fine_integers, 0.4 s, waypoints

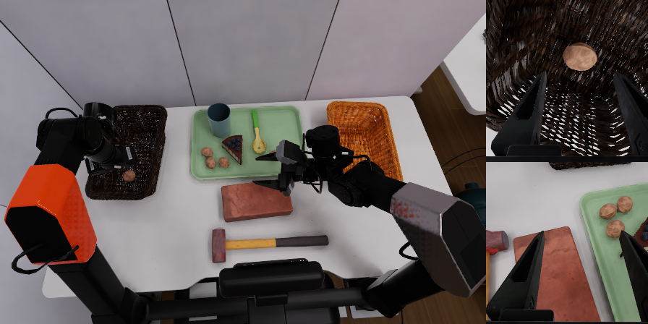R 301 -29 168, 20 93 -32, 98 -21 0, 60. L 363 354 106, 18 15 -97, 30 -95 -10, 54. Camera 50 29 766, 42 -3 -91, -7 -100 0
30093,-2860,16799,-16291,-13110,-11594,5964,36258,35408,10631,-29675,-4408,-3008,5382

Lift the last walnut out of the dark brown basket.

29303,-2182,17046,-15930,-13099,-11678,6034,36626,35769,4749,-29739,-4805,-1162,5435
